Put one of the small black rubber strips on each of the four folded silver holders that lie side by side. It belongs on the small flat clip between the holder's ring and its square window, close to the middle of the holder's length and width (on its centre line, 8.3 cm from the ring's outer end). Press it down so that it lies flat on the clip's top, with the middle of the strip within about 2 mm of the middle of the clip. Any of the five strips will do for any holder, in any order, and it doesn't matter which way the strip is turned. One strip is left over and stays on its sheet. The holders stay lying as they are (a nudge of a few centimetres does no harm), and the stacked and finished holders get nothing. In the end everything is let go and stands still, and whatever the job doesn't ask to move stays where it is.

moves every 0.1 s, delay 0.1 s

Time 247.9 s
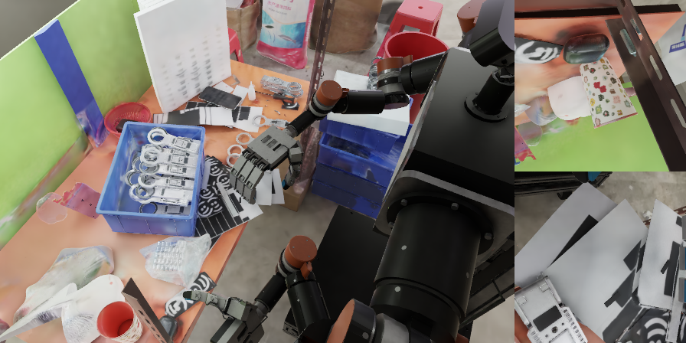C554 R511744421502600490598500520088e611709485 L459719313416533542467530410145e532716287

R500503496
R500502496
R499502496500499500500
R499502497
R500501498
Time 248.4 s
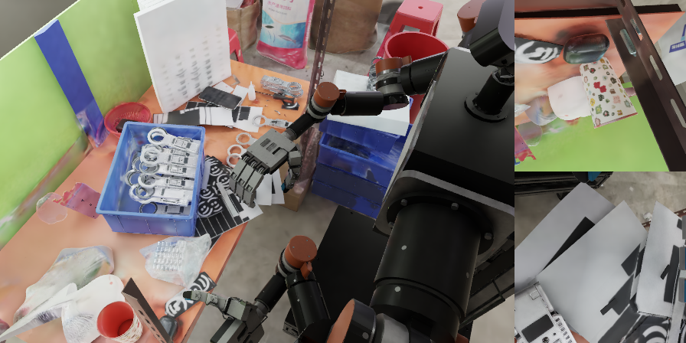C554 R511745420502599490598500521088e609708484 L459719313416533542467530410145e532716287

R500502498
R500502498500499500500
R500501497
R499501498
hold
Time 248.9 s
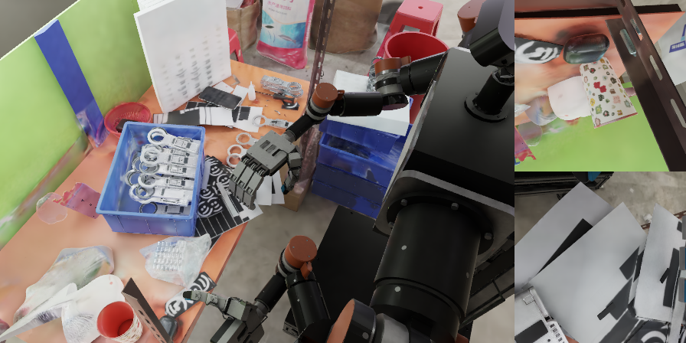C554 R511746418502600490597500522088e609708483 L459719313416533542467530410145e532716287

R500501499
R500501498
R500502498500499500500
R500502498
R499501498
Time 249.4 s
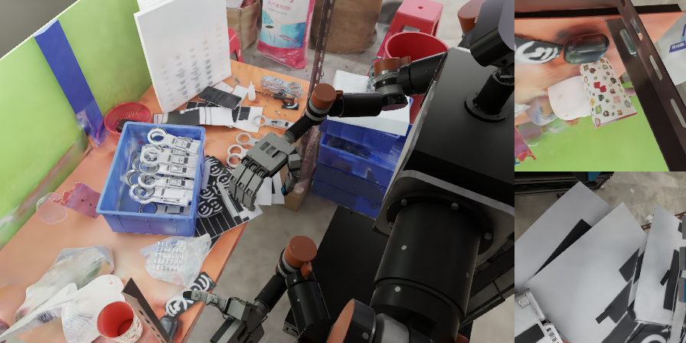C554 R511747418502599490597500523088e608707483 L459719313416533542467530410145e532716287

R499501498
R500501498
hold
Re498498504
Re498498505
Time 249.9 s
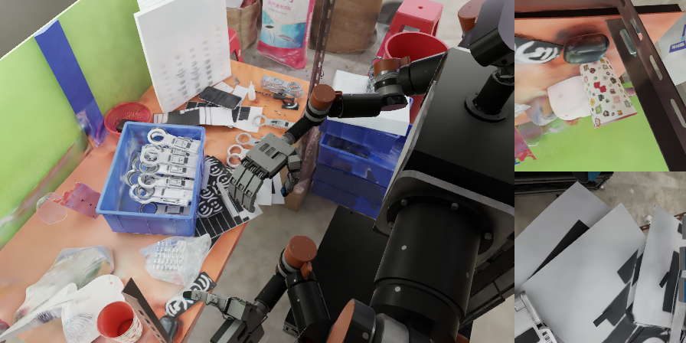C554 R511747417502599490597500523089e608707482 L459719313416533542467530410145e532716287

hold
hold
hold
hold
hold
hold
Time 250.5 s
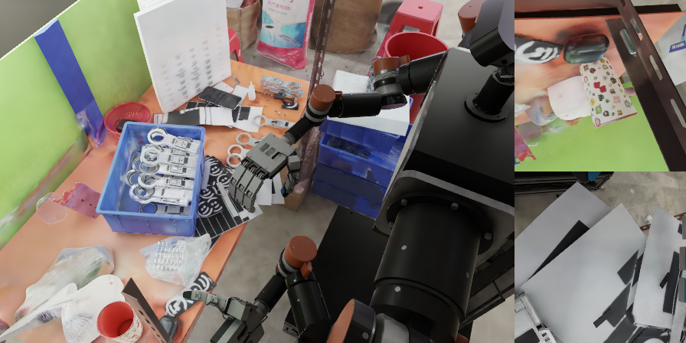C554 R511747417502600490597500523089e608707483 L459719313416533542467530410145e532716287

R500502500
R500503500501499500500
R500503500
R500502500
R501502499
